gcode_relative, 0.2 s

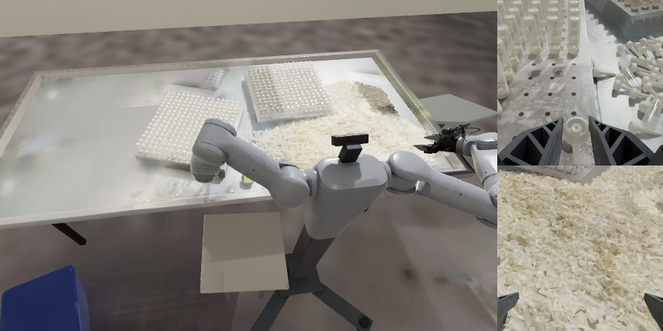R 255 -508 202, 71 38 -59, 48 -88 1, 82. L 380 406 119, 79 -27 -55, -32 -95 -1, 17. Camera -447 395 1103, 59 -9 -80, -13 -99 1

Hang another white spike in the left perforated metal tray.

T2 G91 G1 X-0.5 Y0.8 Z-4.4 A0.0 B0.0 C0.0 S2.7
